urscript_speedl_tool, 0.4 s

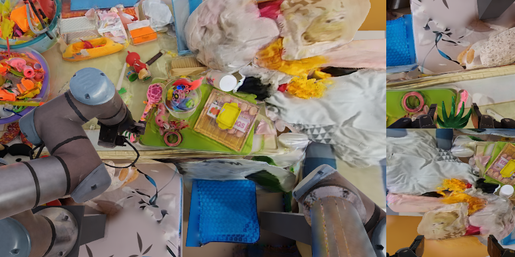R 482 324 296, 1 87 49, -100 2 -1, 87. L -207 725 225, 0 100 -1, -99 0 14, 51. Camera 958, 0 95 31, 100 0 0

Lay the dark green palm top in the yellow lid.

speedl(in_tool([0.000, 0.000, 0.000, 0.00, 0.00, 0.00]), a=5) # right
rq_move(0) # right
speedl(in_tool([-0.131, -0.149, 0.009, 0.00, -0.02, 0.92]), a=5) # left
rq_move(225) # left
